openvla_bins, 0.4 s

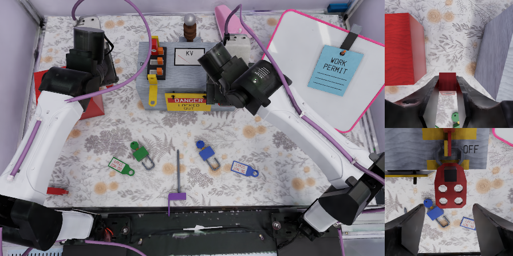R 89 -87 737, 0 -26 97, 100 0 0, 61. L -234 -150 757, -14 -43 89, 98 -18 6, 18. Camera 893, 0 -31 -95

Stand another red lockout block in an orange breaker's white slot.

128 128 128 128 128 128 178 161 114 116 149 130 144 14
